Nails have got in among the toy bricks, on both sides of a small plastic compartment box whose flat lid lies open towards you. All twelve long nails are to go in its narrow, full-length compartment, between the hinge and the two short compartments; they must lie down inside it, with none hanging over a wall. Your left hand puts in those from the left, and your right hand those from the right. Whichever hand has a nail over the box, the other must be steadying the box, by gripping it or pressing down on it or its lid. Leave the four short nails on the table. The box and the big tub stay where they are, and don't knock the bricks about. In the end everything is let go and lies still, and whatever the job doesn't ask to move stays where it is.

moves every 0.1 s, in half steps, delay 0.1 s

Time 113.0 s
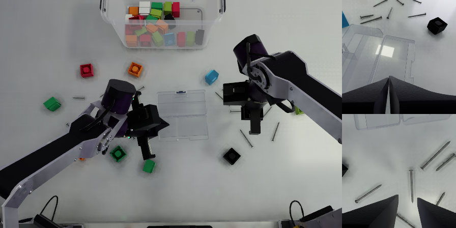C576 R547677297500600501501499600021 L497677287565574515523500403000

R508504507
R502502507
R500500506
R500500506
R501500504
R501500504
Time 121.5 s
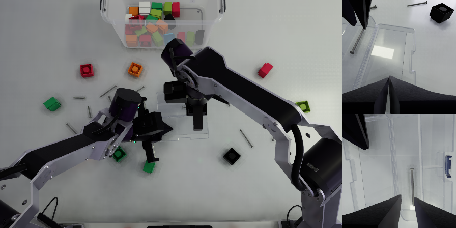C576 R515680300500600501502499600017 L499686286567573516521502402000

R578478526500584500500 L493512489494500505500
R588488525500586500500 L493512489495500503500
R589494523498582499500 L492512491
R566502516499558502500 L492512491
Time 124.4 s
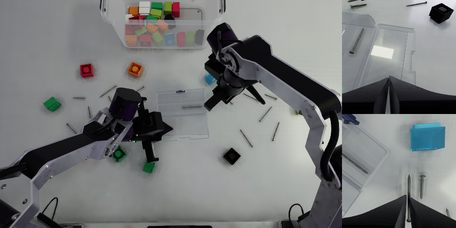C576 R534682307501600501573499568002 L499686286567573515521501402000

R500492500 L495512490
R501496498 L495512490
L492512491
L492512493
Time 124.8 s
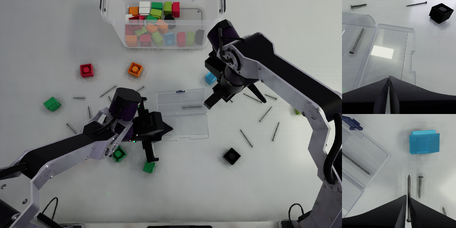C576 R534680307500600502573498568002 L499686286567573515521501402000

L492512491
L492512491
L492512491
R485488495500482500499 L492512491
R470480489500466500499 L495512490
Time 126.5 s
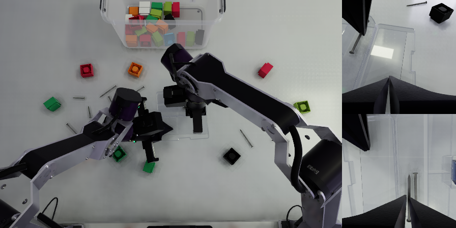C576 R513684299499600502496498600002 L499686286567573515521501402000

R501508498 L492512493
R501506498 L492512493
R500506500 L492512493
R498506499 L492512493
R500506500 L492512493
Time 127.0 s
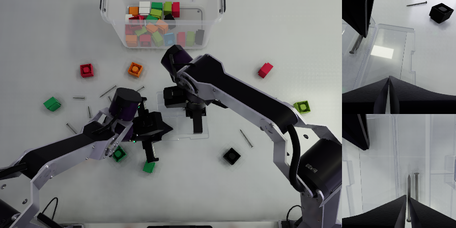C576 R514685299499600502496498600002 L499686286567573515521501402000

R501504498 L492512493
L492512493
L492512493
L492512493
R500500500500500500514 L492512493
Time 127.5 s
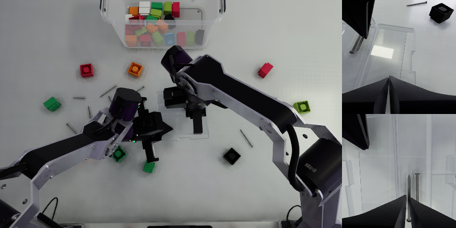C576 R514686299499600502495498600002 L499686286567573515521501402000

R500500500500500500509 L492512493
R500476500500500500505 L492512493
R500454500 L492512493
R518448491500516500510 L492512493
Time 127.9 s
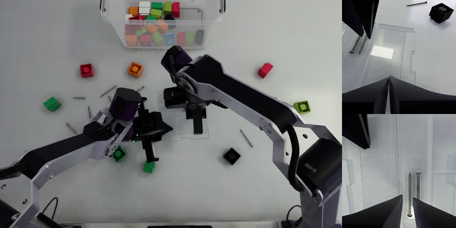C576 R514685298500600501495499600011 L499686286567573515521501402000

R532452485504530501510 L492512493
R568466463502556501506 L492512493
R598476447500576500500 L492512493
R612482443500584500500 L492512493
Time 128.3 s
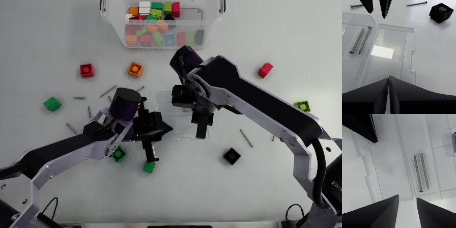C576 R521678293500600501523499597020 L499686286567573515521501402000

R612484443504584501500 L492512493
R607490445504580501500 L492512493
R602492448504576501500 L492512493
R576498465504554501500 L492512493
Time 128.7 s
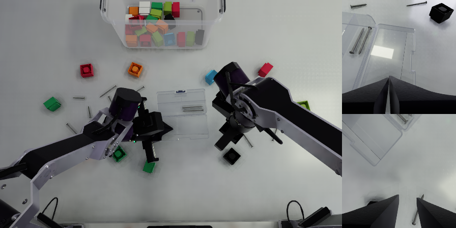C576 R541678282501600500572499570020 L499686286567573515521501402000

R551502478504536501500 L492512493
R526500491504518501500 L492512493
R511498497502508501500 L492512493
R503496503 L492512493
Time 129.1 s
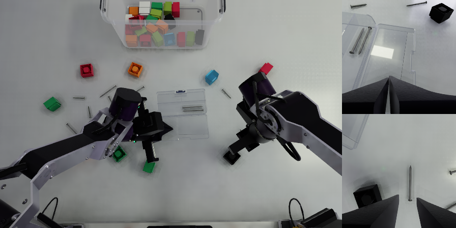C576 R549678278501600500585499553020 L499686286567573515521501402000

R501496503 L492512493
R501496503 L492512493
R503496503 L492512493
R501498503 L492512493
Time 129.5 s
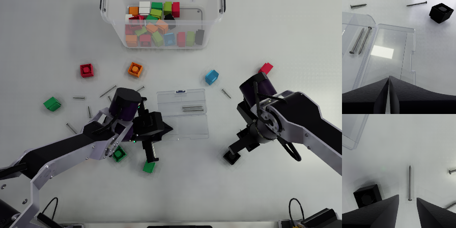C576 R549678278501600501585499553020 L499686286567573515521501402000

L492512493
L492512493
L492512493
R498522506 L492512493
R497546510 L492512493
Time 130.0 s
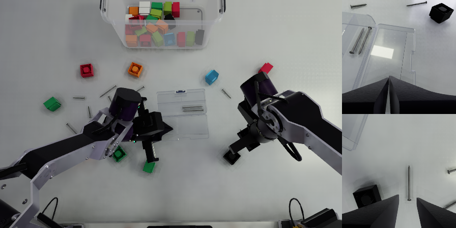C576 R549678278500600502585499552020 L499686286567573515521501402000

R499556504 L492512493
R504554495494500498500 L492512493
R504538493 L492512493
R504526493 L492512493
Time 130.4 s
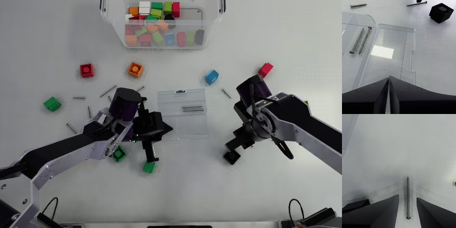C576 R548686280500600503586499552020 L499686286567573515521501402000

R502516494 L492512493
R501510496 L492512493
R501506496498500499480 L492512493
R501504496498500499480 L492512493
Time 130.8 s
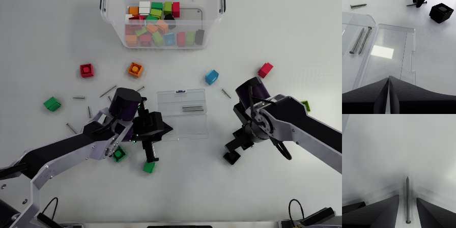C576 R548688280500600502586499552014 L499686286567573515521501402000

R501486496498500499492 L492512493
R501470496 L492512493
R501454498 L492512493
R496442505 L492512493
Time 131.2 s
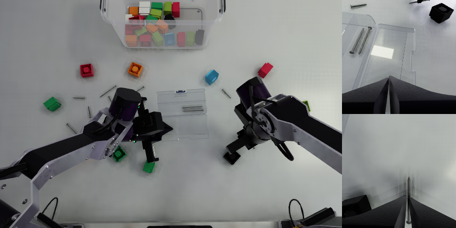C576 R549686278501600500586499552002 L499686286567573515521501402000

R496460505 L492512493
R496480505 L492512493
R499494502 L492512493
L492512493
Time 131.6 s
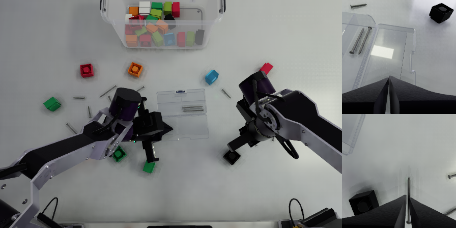C576 R549680279501600501586499552002 L499686286567573515521501402000

L492512493
L492512493
L492512493
L492512493
L492512493
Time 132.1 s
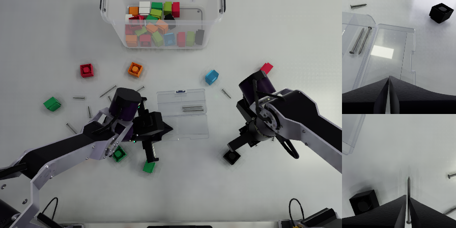C576 R549680279501600501586499552002 L499686286567573515521502402000

R481490509500484500499 L492512493
R462482520500468500499 L492512493
R427484540500442500498 L492512493
R402492551498422499499 L492512493
R387502559498414499499 L492512493
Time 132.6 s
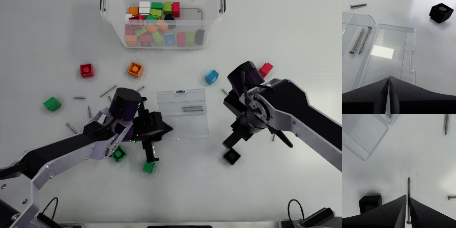C576 R541676285500600502568499573002 L499686286567573515521502402000

R388510557499414497499 L492512493
R392516552499418497499 L492512493
R397518550497424497499 L492512493
R424524535497446497499 L492512493
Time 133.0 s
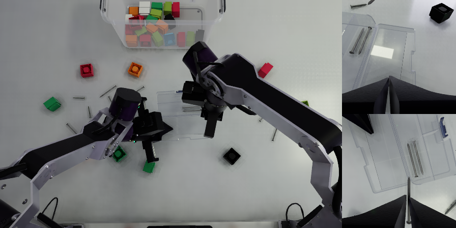C576 R521675296498600503515498599002 L499686286567573515521502402000

R449530524499466497499 L492512493
R477544506497484497499 L492512493
R492554500497494497499 L492512493
R496550499 L492512493
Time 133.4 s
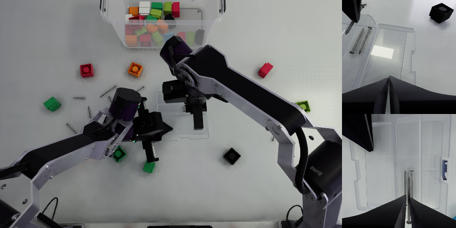C576 R513679300498600502495498600002 L499686286567573515521502402000

R499542496 L492512493
R502526494 L492512493
R499514496 L492512493
R499508497 L492512493
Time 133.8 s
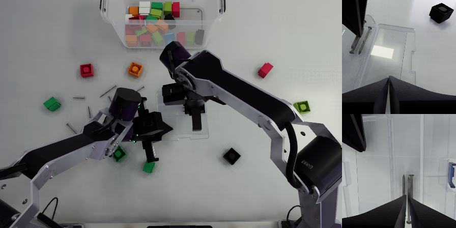C576 R513684300499600501495498600002 L499686286567573515521502402000

R499508497 L492512493
R499508497 L492512493
R499508497 L492512493
R499506497 L492512493
R499504497 L492512493
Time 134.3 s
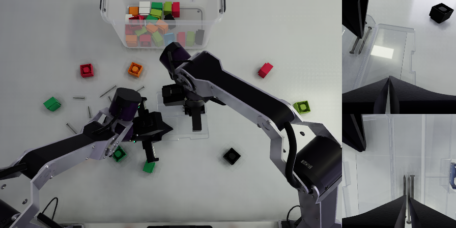C576 R513685300499600501494499600002 L499686286567573515521502402000

L492512493
L492512493
L492512493
R500498500500500500514 L492512493
R500498500502500501509 L492512493
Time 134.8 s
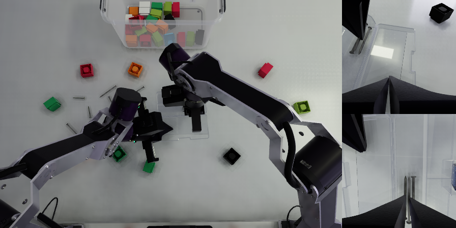C576 R513685300499600501494499600004 L499686286567573515521502402000

R500476500500500500505 L492512493
R500456500 L492512493
R521450507502508501510 L492512493
R540452514503516503510 L492512493
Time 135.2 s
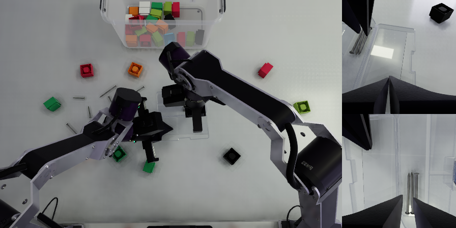C576 R513682299500600500494500600013 L499686286567573515521502402000

R586466518502530501506 L490512493
R623478522500542500500 L492512493
R641486525500548500500 L492512493
R640488527504550501500 L492512493
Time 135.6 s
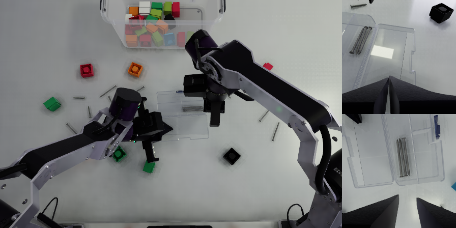C576 R528678302500600500511500599020 L499686286567573515521502402000

R635492525504548501500 L492512493
R629496521502544501500 L492512493
R595500517502534501500 L492512493
R565504512502524501500 L492512493
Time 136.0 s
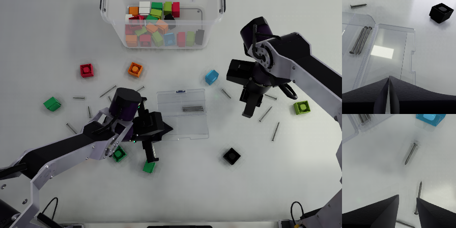C576 R551677306500600501538499592020 L499686286567573515521502402000

R532502506502512501500 L492512493
R514500502500506500500 L492512493
R505498504 L492512493
R503496503 L490512493
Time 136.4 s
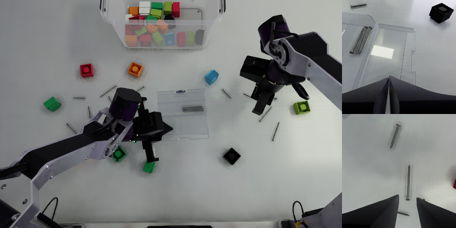C576 R557678307500600501544499590020 L499686286567573515521502402000

R504496501 L492512493
R504498501 L492512493
L492512493
L492512493
L492512493
L492512493
R492522504502504501500 L492512493
R486544506502508501500 L490512493
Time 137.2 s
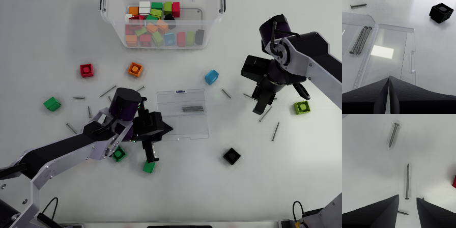C576 R557678307500600502546498589020 L499686286567573515521502402000

R487554500 L492512493
R492554491 L492512493
R496538492 L492512493
R497526495 L492512493
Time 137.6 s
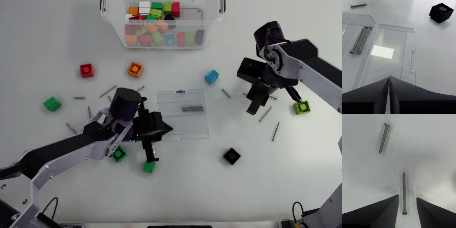C576 R556686309500600503549497587020 L499686286567573515521502402000

R497516497 L492512493
R497510497 L492512493
R497506497498500499480 L490512493
R497504497498500499480 L492512493
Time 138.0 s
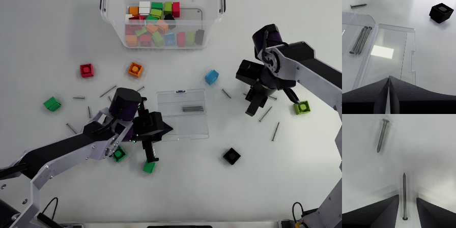C576 R556688309500600503549498587014 L499686286567573515521502402000

R497486497497498501492 L492512493
R497470497 L490512493
R498452499 L492512493
R496440505 L492512493
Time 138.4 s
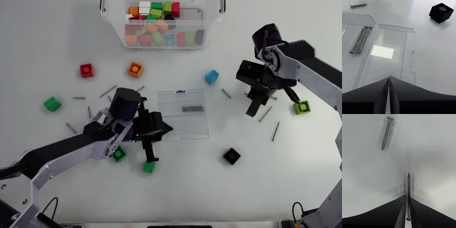C576 R556686307501600500549500587002 L499686286567573515521502402000

R496456507 L492512493
R496478505 L492512493
R497492501 L492512493
R498496499 L492512493
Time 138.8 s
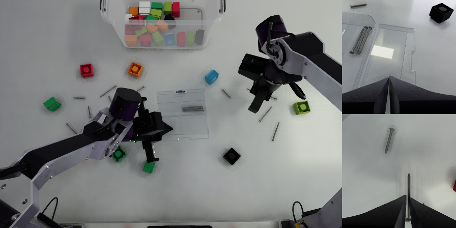C576 R556680308500600502549499587002 L499686286567573515521502402000

L492512493
L492512493
L492512493
L492512493
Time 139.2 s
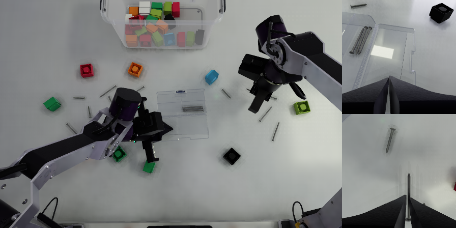C576 R556680308500600501549499587002 L499686286567573515521502402000

R478490495503492499499 L492512493
R458480493503484499499 L492512493
R418480487502468501499 L492512493
R392484485502456501499 L492512493
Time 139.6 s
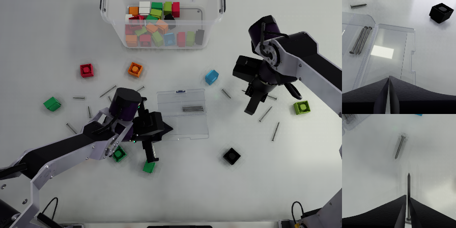C576 R551678307500600501543499590002 L499686286567573515521502402000

R374494480501452498499 L492512493
R371502479501452498499 L492512493
R379508479499452497499 L492512493
R385512479499454497499 L492512493
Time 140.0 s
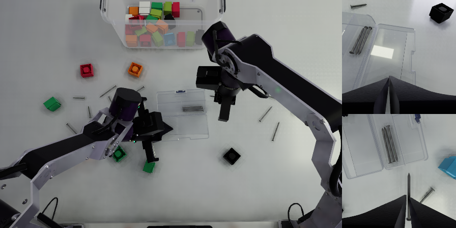C576 R529676304498600502514498599002 L499686286567573515521502402000

R417518485499468497499 L492512493
R445524489499480497499 L490512493
R477538493499490497499 L492512493
R494548498 L492512493
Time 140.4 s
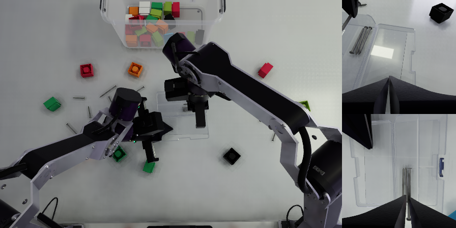C576 R514678301498600502494498600002 L499686286567573515521502402000

R502544501 L492512493
R507538498 L492512493
R504522501 L492512493
R504512501 L492512493
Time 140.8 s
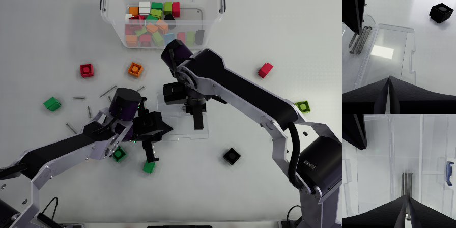C576 R513684301498600501493498600002 L499686286567573515521502402000

R503508503 L492512493
R503506503 L492512493
R503506503 L492512493
R503506503 L492512493
R504504501 L490512493
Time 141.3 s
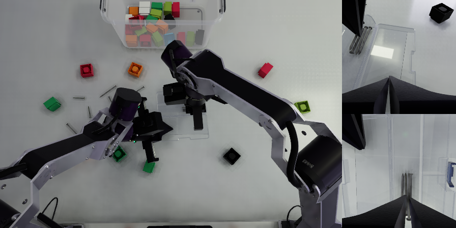C576 R513685301498600501493498600002 L499686286567573515521502402000

L492512493
L492512493
L492512493
L490512493
R500500500500500500514 L492512493
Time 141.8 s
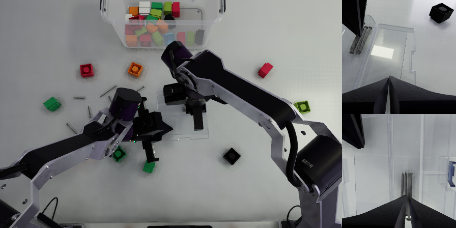C576 R514685301499600502493498600002 L499686286567573515521502402000

R500500500500500500509 L492512493
R500480500500500500505 L492512493
R500460500 L492512493
R513454498500520500510 L492512493
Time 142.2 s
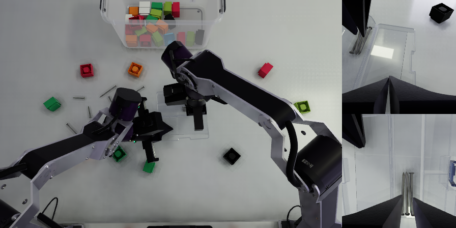C576 R514684300500600501493499600011 L499686286567573515521502402000

R522452503504538501510 L492512493
R551464499502568501506 L492512493
R571476493502592501500 L492512493
R585486491500600500500 L492512493
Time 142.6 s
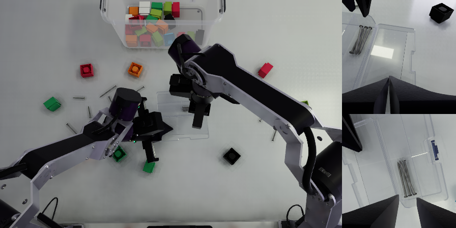C576 R519678300500600502528498596020 L499686286567573515521502402000

R584490493502598501500 L490512493
R583490495502598501500 L492512493
R584492493502600501500 L492512493
R583492495502600501500 L492512493
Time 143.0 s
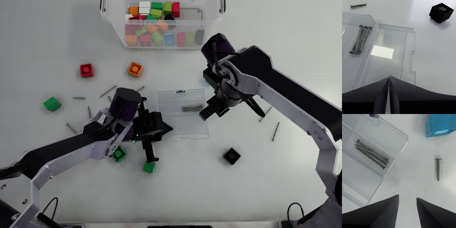C576 R534677298502600500584499555020 L499686286567573515521502402000

R581492494504600501500 L492512493
R581492494504600501500 L490512493
R584492493501600503500 L492512493
R581494494501596503500 L492512493
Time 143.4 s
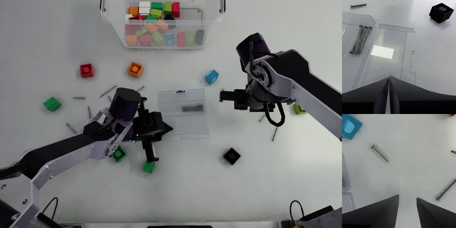C576 R549677297502600500599498487020 L499686286567573515521502402000

R577496495502592501500 L492512493
R554502496502566501500 L492512493
R537506497502542501500 L492512493
R517504499501520503500 L492512493
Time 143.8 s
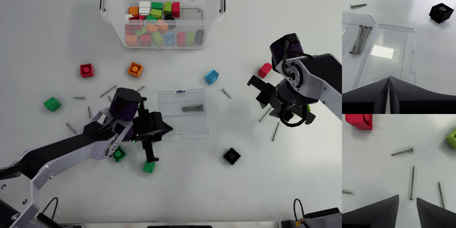C576 R561678297502600499578498438020 L499686286567573515521502402000

R507500498501506503500 L490512493
R500496500 L490512493
R497496501 L492512493
R497496501 L492512493
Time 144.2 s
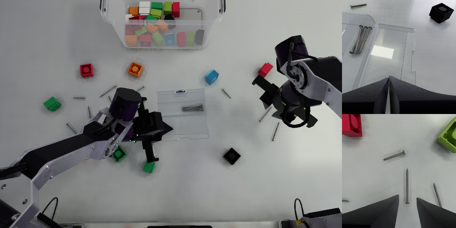C576 R563678296502600499575498434020 L499686286567573515521502402000

R497496501 L492512493
R499496502 L492512493
L492512493
L492512493
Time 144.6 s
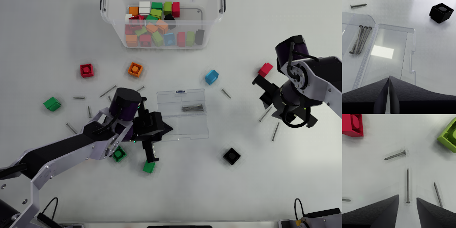C576 R563678297501600500575499433020 L499686286567573515521502402000

L492512493
L492512493
R499522502 L492512493
R501546503 L492512493
R503556499 L492512493
R503554490494500498500 L490512493
R502540492 L492512493
